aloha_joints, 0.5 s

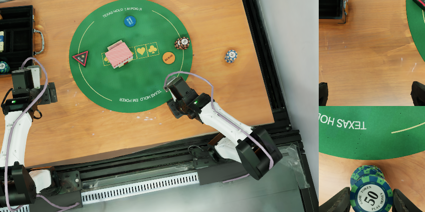R joints 30 65 31 -32 2 5, 210 -188 59, 34 18 -92, 42 -91 -1, 39. L joints -4 75 52 -37 0 0, 320 284 128, 48 -3 -88, -6 -100 0, 81. Camera -138 -54 1417, 25 -5 -97, -18 -98 0
[-0.067, 1.315, 0.901, -0.646, -0.006, -0.006, 0.91, 0.532, 1.128, 0.532, -0.560, 0.033, 0.090, 0.43]

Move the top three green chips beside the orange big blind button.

[-0.067, 1.315, 0.901, -0.646, -0.006, -0.006, 0.91, 0.340, 1.519, 0.810, -0.420, 0.008, -0.005, 0.30]
